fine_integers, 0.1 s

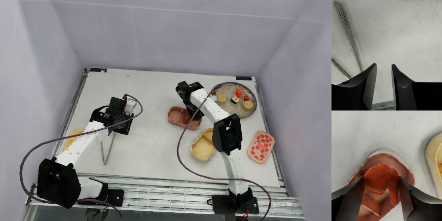R 425 -134 73, 23 -48 -84, -90 -43 -1, 53. L 291 224 121, 48 -13 -87, -26 -96 0, 25. Camera -123 32 950, 54 0 -84, 5 -100 3
42457,-13361,7255,23332,-14777,6848,5325,29114,22371,12104,29418,-3922,7879,2491

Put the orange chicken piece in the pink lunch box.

41911,-13278,6070,23407,-14675,6862,2152,29128,22368,12127,29414,-3922,7891,2566
